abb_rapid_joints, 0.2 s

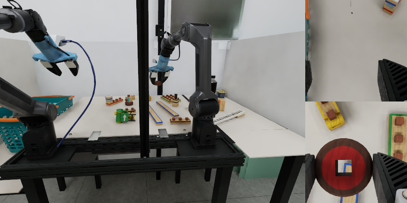R joints 12 102 -85 6 50 -12, 443 -168 147, 43 17 -89, 37 -93 -1, 51. L joints 3 41 -49 -9 61 12, 218 272 235, 66 -7 -75, -9 -100 1, 59. Camera -494 -54 318, 95 -8 -31, -9 -100 0
T_ROB_R: MoveAbsJ [11.9,101.9,-85.3,5.9,50.4,-11.6], vmax, fine, tool0;
T_ROB_R: g_MoveTo 51.2;
T_ROB_L: MoveAbsJ [3.3,41.3,-48.5,-9.3,60.7,11.6], vmax, fine, tool0;
T_ROB_L: g_MoveTo 59.1;

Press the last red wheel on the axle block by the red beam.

T_ROB_R: MoveAbsJ [17.4,103.7,-87.3,5.1,51.2,-10.8], vmax, fine, tool0;
T_ROB_R: g_MoveTo 11.0;
T_ROB_L: g_MoveTo 60.3;
